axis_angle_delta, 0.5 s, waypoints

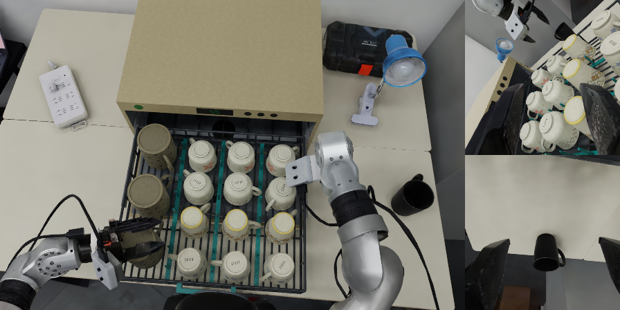R 352 -210 216, 2 -25 -97, 99 15 -2, 74. L 212 127 261, 29 -95 -14, -63 -7 -77, 45. Camera 78 -20 958, 40 3 -92, 7 -100 0

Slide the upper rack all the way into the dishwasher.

right position: 0.0 0.0 0.0; rotation: -0.37 0.08 0.93 0.1; gripper: 7.4
left position: -10.4 -0.3 -10.2; rotation: 0.00 -1.00 0.06 35.6; gripper: 4.4
